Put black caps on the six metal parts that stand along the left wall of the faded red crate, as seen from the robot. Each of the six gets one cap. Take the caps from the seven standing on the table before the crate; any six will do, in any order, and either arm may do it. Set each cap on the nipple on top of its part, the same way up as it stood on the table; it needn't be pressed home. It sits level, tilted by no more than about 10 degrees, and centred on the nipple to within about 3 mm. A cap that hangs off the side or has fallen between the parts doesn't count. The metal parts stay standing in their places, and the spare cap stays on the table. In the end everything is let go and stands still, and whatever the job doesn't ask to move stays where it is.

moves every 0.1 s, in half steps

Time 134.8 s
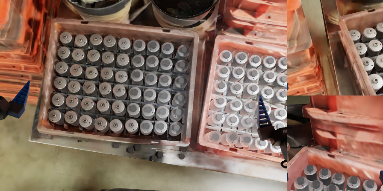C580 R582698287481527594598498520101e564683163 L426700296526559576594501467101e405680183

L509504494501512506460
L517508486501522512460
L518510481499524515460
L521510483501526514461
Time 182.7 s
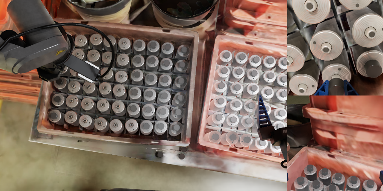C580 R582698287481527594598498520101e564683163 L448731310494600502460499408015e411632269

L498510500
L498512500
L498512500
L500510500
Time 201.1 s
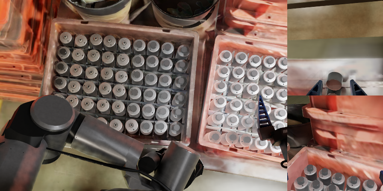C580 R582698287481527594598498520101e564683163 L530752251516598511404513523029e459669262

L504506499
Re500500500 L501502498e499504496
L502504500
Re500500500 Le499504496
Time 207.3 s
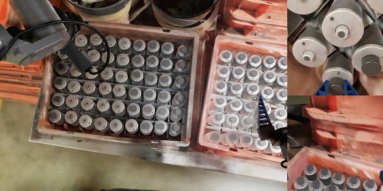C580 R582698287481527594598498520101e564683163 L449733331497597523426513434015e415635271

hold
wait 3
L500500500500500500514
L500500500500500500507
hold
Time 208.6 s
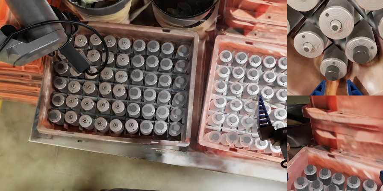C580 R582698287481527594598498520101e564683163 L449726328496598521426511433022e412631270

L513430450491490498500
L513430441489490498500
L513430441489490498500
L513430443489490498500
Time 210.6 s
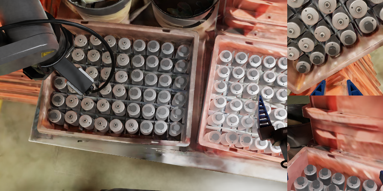C580 R582698287481527594598498520101e564683163 L453698303494600504438500422022e407612264

hold
hold
hold
hold
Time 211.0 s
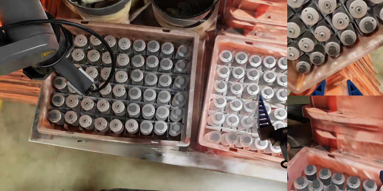C580 R582698287481527594598498520101e564683163 L453698303494600504438500422022e407612264

done
